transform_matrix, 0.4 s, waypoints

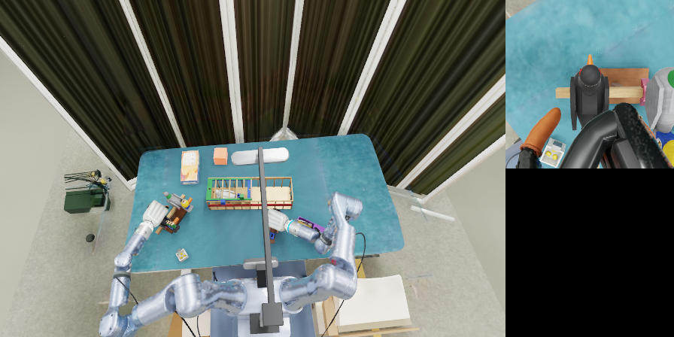R 338 -92 88, -1 1 -100, 35 94 0, 65, tips -43 82 127, -59 136 143, -43 77 79, -57 76 66, -73 78 57. L 367 459 164, 11 12 -99, 86 -52 3, 66, tips 17 83 131, 33 143 143, 30 84 80, 44 81 69, 59 84 56. Camera -103 22 1354, 51 -1 -86, -6 -100 -2
right matrix: -0.938 0.346 -0.007 0.338 0.346 0.938 0.005 -0.092 0.008 0.003 -1.000 0.088; gripper: 0.065; thumb: -0.043 0.082 0.127; index: -0.059 0.136 0.143; middle: -0.043 0.077 0.079; ring: -0.057 0.076 0.066; little: -0.073 0.078 0.057
left matrix: 0.507 0.855 0.108 0.367 0.847 -0.518 0.122 0.459 0.160 0.029 -0.987 0.164; gripper: 0.066; thumb: 0.017 0.083 0.131; index: 0.033 0.143 0.143; middle: 0.030 0.084 0.080; ring: 0.044 0.081 0.069; little: 0.059 0.084 0.056

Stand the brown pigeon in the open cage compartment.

right matrix: -0.938 0.348 -0.016 0.338 0.347 0.938 0.010 -0.092 0.018 0.004 -1.000 0.062; gripper: 0.071; thumb: -0.043 0.083 0.126
left matrix: 0.512 0.852 0.107 0.367 0.843 -0.523 0.126 0.459 0.163 0.026 -0.986 0.164; gripper: 0.071; thumb: 0.017 0.084 0.130; index: 0.034 0.141 0.143
